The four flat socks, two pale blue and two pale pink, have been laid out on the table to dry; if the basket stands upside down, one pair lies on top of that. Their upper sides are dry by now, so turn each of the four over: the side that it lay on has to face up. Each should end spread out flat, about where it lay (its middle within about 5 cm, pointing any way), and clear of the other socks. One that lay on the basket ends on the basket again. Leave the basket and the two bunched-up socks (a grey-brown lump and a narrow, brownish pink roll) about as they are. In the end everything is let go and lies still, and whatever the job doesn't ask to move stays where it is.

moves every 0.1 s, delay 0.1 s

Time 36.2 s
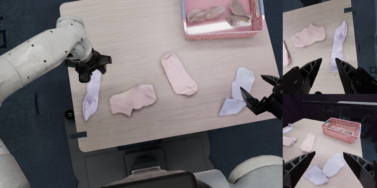C581 R594735293457560567585501553079e585676182 L458743307505599485400505498039e417636262

L481488513502502508500e504486505
L493495506501501503500e502494502
L497498501
hold
hold
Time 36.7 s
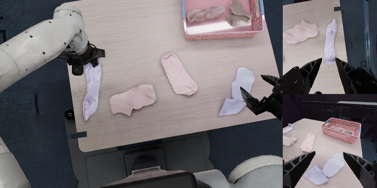C581 R594735293457560567585501553079e585676182 L455741309500599486400500499039e418632264

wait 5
L500506500500500500537
L500512500500500500537
L501516499500500500523
L501517499500500500505
L501516499
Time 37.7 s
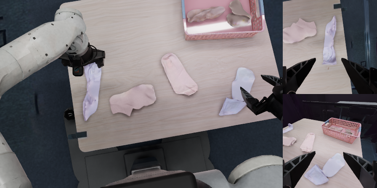C581 R594735293457560567585501553079e585676182 L455746309500599487400500499075e420634264

L501516498
L501512499e508502504
L501512499e509502505
L499512501
L499515500
